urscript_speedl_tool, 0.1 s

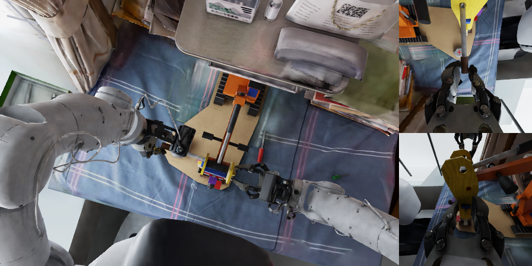R 95 991 53, -94 9 32, 32 -2 95, 29. L -94 951 123, 37 92 -13, -33 0 -94, 16. Camera 1192, 0 99 16, 100 0 0

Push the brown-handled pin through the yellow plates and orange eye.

speedl(in_tool([0.000, 0.000, 0.000, 0.00, 0.00, 0.00]), a=5) # right
rq_move(196) # right
speedl(in_tool([0.022, 0.001, 0.011, 0.00, 0.00, 0.00]), a=5) # left
rq_move(255) # left
